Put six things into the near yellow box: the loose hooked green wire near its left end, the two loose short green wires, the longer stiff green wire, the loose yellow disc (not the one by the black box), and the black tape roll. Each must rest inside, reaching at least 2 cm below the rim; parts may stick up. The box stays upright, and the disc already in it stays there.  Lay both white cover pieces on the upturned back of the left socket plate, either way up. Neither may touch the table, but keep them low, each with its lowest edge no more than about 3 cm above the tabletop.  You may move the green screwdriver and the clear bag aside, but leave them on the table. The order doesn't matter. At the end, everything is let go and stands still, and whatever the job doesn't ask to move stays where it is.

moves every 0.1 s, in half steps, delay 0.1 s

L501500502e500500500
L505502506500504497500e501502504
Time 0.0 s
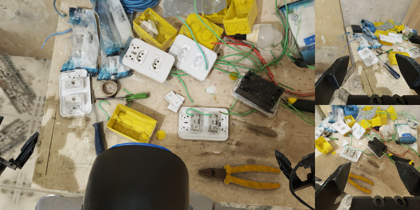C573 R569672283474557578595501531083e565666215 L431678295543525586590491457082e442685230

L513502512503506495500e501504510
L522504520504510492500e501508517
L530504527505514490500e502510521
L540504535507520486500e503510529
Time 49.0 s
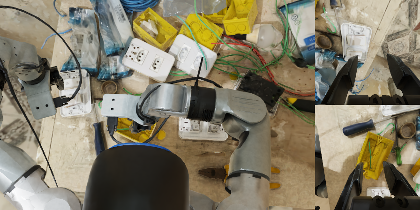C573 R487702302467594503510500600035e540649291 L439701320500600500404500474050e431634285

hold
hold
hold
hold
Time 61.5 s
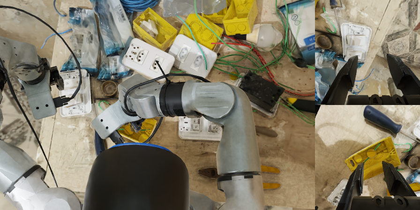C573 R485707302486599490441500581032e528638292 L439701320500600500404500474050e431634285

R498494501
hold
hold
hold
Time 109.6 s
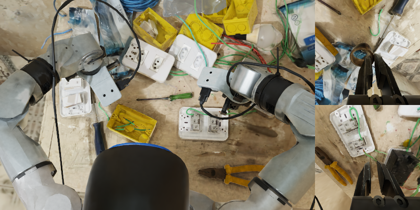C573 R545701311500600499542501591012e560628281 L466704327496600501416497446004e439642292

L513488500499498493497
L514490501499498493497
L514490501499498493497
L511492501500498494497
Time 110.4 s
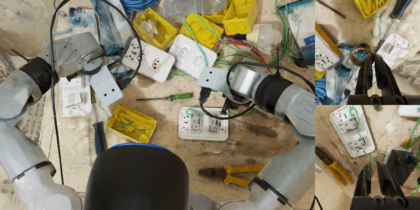C573 R545701311500600499542501591012e560628281 L467702326499600501416500446004e439641292

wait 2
L505502496500504500497e501500502
L517506483498514501497e501500502
L530510464498530504497e504500502
L543514445498546504497e504500502
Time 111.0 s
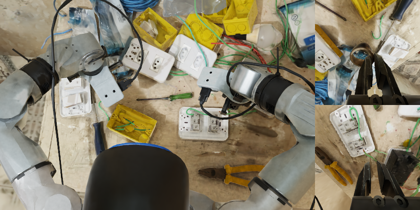C573 R545701311500600499542501591012e560628281 L469703325500600500414500449004e439641292

L547516431501556507497e504500502
L546516424505562506497e505500503
L543514421505564503497e505500503
L536512425504560502497e504500502
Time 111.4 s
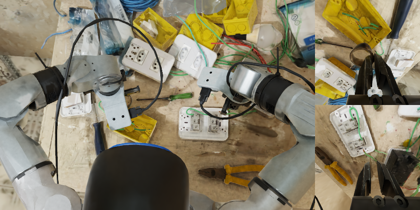C573 R545701311500600499542501591012e560628281 L478704312500600498403499477004e440641292

L526508438504550502497e504502502
L515506459506534500497e503502500
L506506482506520500497e500502500
L500506497504510502497
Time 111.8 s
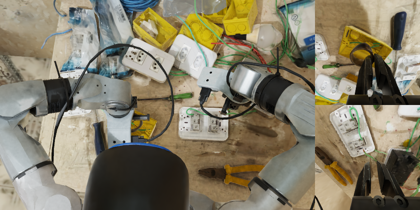C573 R545701311500600499542501591012e560628281 L483705302501600498400501502004e440641292

L495506504504504502497
L495506504
L495506504
L495506504503504503497
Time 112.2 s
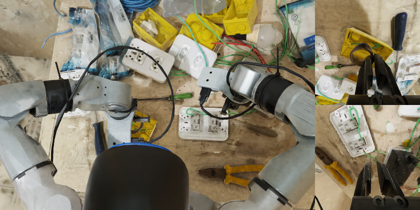C573 R545701311500600499542501591012e560628281 L484705302501600499400501503004e440641292

L496506501
L497504500
hold
hold
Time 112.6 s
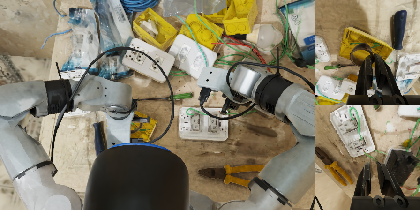C573 R545701311500600499542501591012e560628281 L483705302500600500400500505004e440641293

hold
L501506502
L502510506
L502524506
L501534504
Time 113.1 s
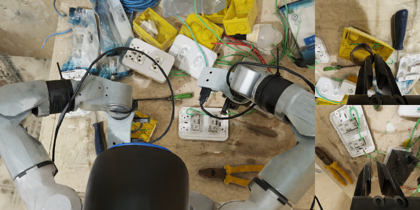C573 R545701311500600499542501591012e560628281 L483707302500600499400500505004e441642293

L500542503
L498542504
L500532506
L501522504
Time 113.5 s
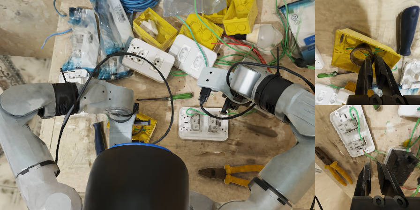C573 R545701311500600499542501591012e560628281 L483714302500600499400500505004e442646293

L504512502
L507508499
L510502499
L513500497
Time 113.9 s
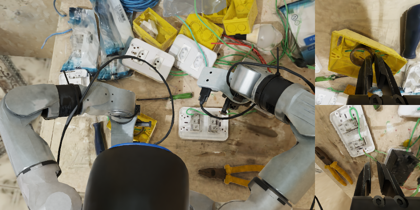C573 R545701311500600499542501591012e560628281 L484716302500600499400500505004e443647294

L513500497
L515500496
L512498495
L507498496
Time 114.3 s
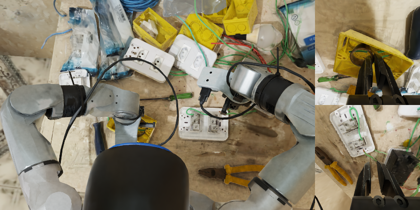C573 R545701311500600499542501591012e560628281 L486716302500600500400500506004e445648294

L503496497499498498514
L505496496499498498508
L505496496499498498505
L503498497
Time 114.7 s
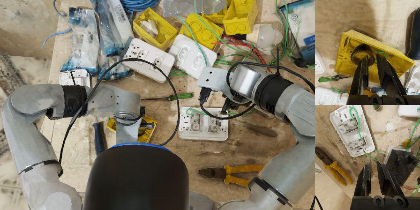C573 R545701311500600499542501591012e560628281 L486716302500600500400500505012e445648295

hold
hold
hold
L500476500
L500454500
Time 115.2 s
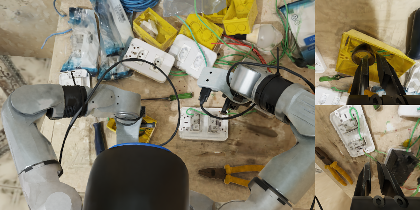C573 R545701311500600499542501591012e560628281 L487716302500600501400500505012e445647294

L502436496
L504434492
L504456492
L502480493
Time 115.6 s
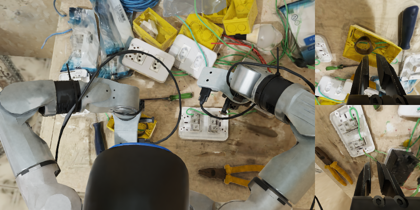C573 R545701311500600499542501591012e560628281 L486706303500600502400500504012e443643294

L503496495
L502496496
L500496497
L502498499
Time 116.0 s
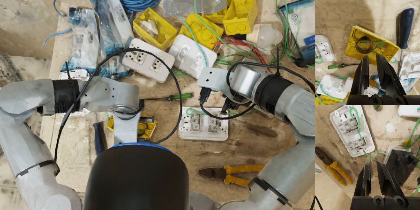C573 R545701311500600499542501591012e560628281 L487705302500600501400500505012e443642294

L500498500
hold
hold
hold
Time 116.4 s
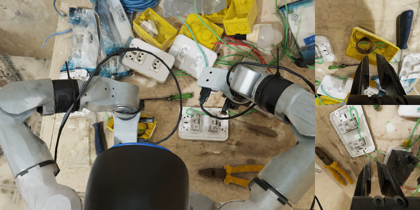C573 R545701311500600499542501591012e560628281 L487705302500600500400500505012e443641294

hold
L500500503500494500500e500498500
L496502511496474498500e499494498
L489506525492446496500e496490498
L475512539490418498500e493486495
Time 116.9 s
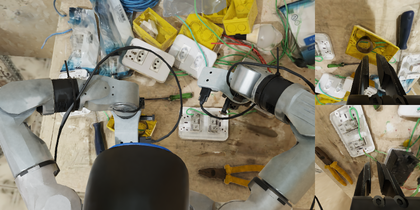C573 R545701311500600499542501591012e560628281 L486704303501600499400501492012e443640294

L462514554492398499500e493484495
L445514565496388501500e492482494
L429514571500386506500e492484494
L420512563502396509500e492486494
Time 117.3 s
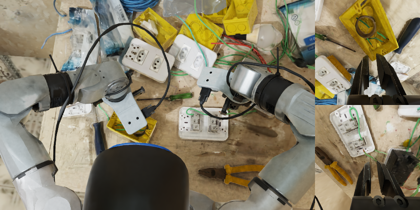C573 R545701311500600499542501591012e560628281 L480706312504600497418501443012e442638293

L422510550503414510500e493488495
L441506532505442509500e495492497
L466504516502470506500e499496498
L484502509501488504500
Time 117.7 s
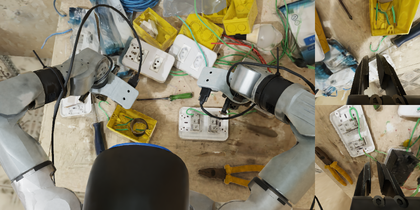C573 R545701311500600499542501591012e560628281 L470707320500600500452500412012e441636292

L491502505
L494500505
L495500504
L494500502
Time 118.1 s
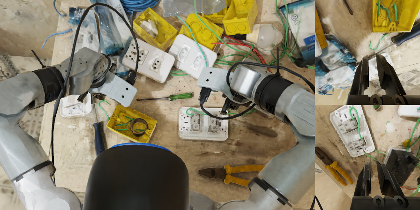C573 R545701311500600499542501591012e560628281 L469707321500600500455500411012e441636292

L497502503
hold
hold
hold
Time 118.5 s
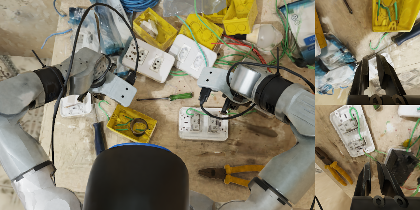C573 R545701311500600499542501591012e560628281 L468707321499600500455499411012e441636292

hold
L498518501
L500536500500504500500
L502548499500506500500
L503550500500508500500
L498546504504506502500
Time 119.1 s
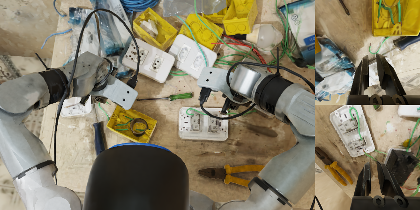C573 R545701311500600499542501591011e560628281 L469713320500600498455498411012e442639293

L495544507504506502500
L494532505
L494522505
L495514504
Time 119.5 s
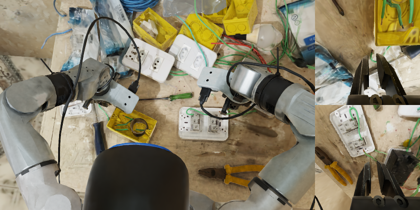C573 R545701311500600499542501591011e560628281 L469720320500600499453499411012e443643294

L496512501
L496508501
L496506501
L496506501
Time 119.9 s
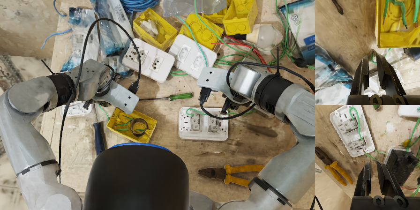C573 R545701311500600499542501591011e560628281 L469721320500600499453500411012e444644294

L494506500
L494504500
L494504500
L494504500500500503488
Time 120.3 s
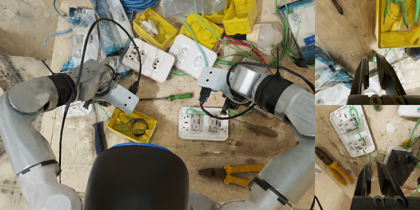C573 R545701311500600499542501591011e560628281 L469721321500600500452500412012e444644294

L496504498500500503488
L498504501
L498504501
L498504501
L498504501
L498498501
L497494500
L496494508
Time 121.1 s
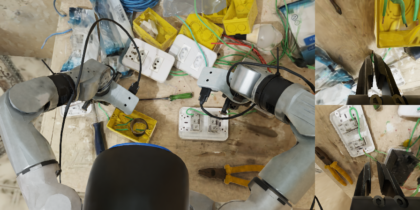C573 R545701311500600499542501591011e560628281 L469721321499600499452499412003e444644294

L494496518
L495496528
L496496527
L498496528
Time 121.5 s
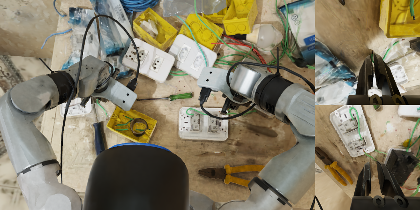C573 R545701311500600499542501591011e560628281 L468721323499600500452499412003e445645295

L498496528
L498496520
L499496511
L501478504
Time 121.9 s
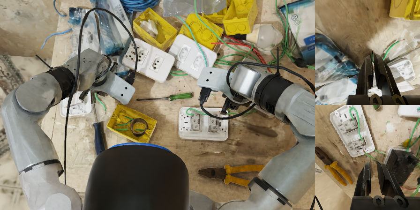C573 R545701311500600499542501591011e560628281 L467721327498600500452499412003e446646295

L503460503
L504444502
L507442502
L508442501
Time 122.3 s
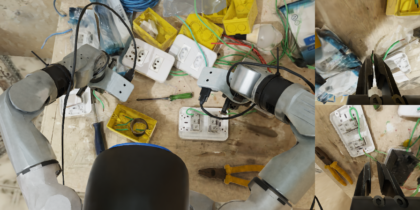C573 R545701311500600499542501591011e560628281 L466715327498600500451499413003e445642294

L510442499
L509460498
L510478497498498494498
L510490497498498494498
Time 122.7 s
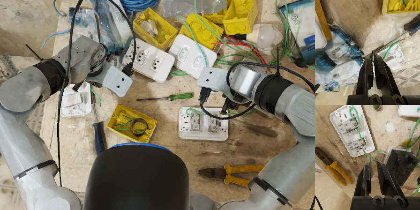C573 R545701311500600499542501591011e560628281 L466708328497600501451499413003e443638294

L510490499499496493498
L510490499499496496498
L511490501499496496498
L510494499
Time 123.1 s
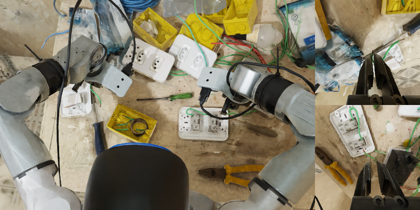C573 R545701311500600499542501591011e560628281 L466707328497600501451500413003e443637293

L507496499
L503498500
hold
hold
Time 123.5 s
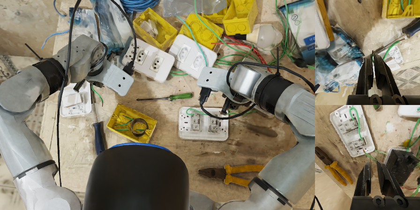C573 R545701311500600499542501591011e560628281 L467707328499600500452500412003e443637293

hold
L506500500502500496498e500500500
L521498500502496490498e500498500
L543498501506490482498e504498502
L561496501508482475498e507496502
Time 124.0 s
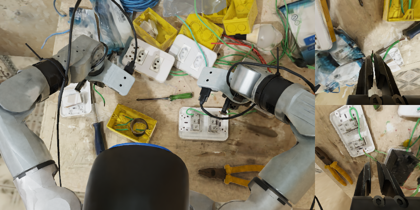C573 R545701311500600499542501591011e560628281 L469706328502600501454502411002e443637294

L577494498508476469498e508494504
L580492492508470469498e511492504
L575492486507464471498e511492504
L564494480506462476498e511490504
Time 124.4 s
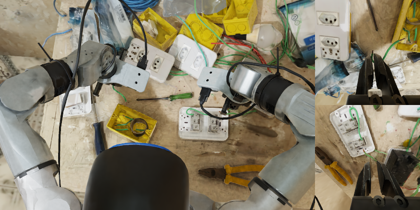C573 R545701311500600499542501591011e560628281 L481705328518598509468514406002e445636294

L549498469503462485498e513490502
L530500459500464494498e514490504
L511504448498468504498e513490502
L495508441499474514498e513492502
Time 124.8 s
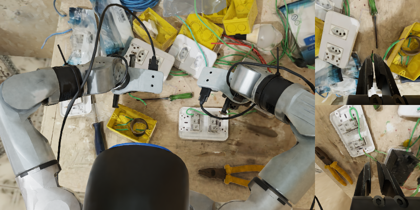C573 R545701311500600499542501591011e560628281 L489704323524596516491519402002e447634295

L481508435497482521498e514492504
L470506436496490527498e513492502
L464502442496496527498e510492502
L464502449498500525498e508494501
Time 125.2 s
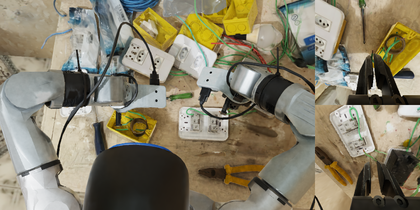C573 R545701311500600499542501591011e560628281 L486705314510598518499518402002e449632295

L468500459498502520498e506496500
L478500471499502514498e503498500
L487502485499502508498e500500500
L495502494
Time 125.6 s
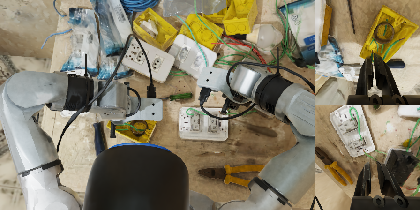C573 R545701311500600499542501591011e560628281 L482705308500598518497517402002e450631295

L497502497
hold
hold
hold
hold
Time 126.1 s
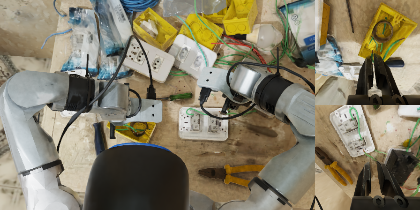C573 R545701311500600499542501591011e560628281 L481705307499598517497517402002e451632295

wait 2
L500508497502494499498
L502516493502488499498
L502526490499488498498
L504532492497494500498
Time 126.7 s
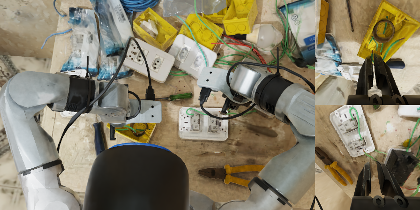C573 R545701311500600499542501591011e560628281 L481706307498598518500518402002e451633296

L502532496
L499532498
L500526503
L502520509
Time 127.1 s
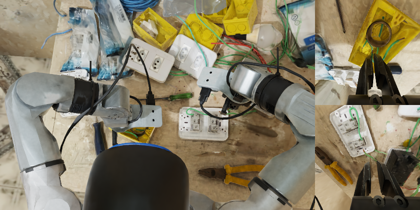C573 R545701311500600499542501591011e560628281 L481712304498599515503515401002e451637297

L503510510
L502504509
L501502507504502499514
L501502507504502499508
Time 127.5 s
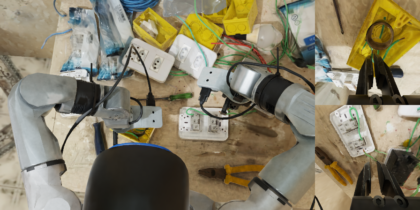C573 R545701311500600499542501591011e560628281 L481714305498599515503515401003e452638297

L501500507504502499505
L501500507
L500500506
hold
